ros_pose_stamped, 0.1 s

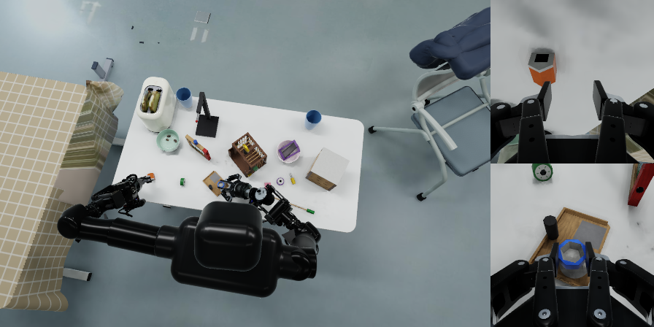R 293 96 37, 20 79 -58, 97 -24 0, 32. L 258 476 65, 39 16 -91, -39 92 0, 46. Camera 10 -71 1444, 28 5 -96, 14 -99 -1
right_pose: {position: {x: 0.2929, y: 0.0955, z: 0.0368}, orientation: {x: -0.700, y: -0.546, z: -0.363, w: 0.282}}
right_gripper: {position: 0.0321}
left_pose: {position: {x: 0.2580, y: 0.4761, z: 0.0648}, orientation: {x: -0.194, y: 0.957, z: 0.043, w: 0.212}}
left_gripper: {position: 0.0465}

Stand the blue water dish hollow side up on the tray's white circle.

right_pose: {position: {x: 0.2936, y: 0.0953, z: 0.0356}, orientation: {x: -0.700, y: -0.547, z: -0.362, w: 0.281}}
right_gripper: {position: 0.0203}
left_gripper: {position: 0.0478}
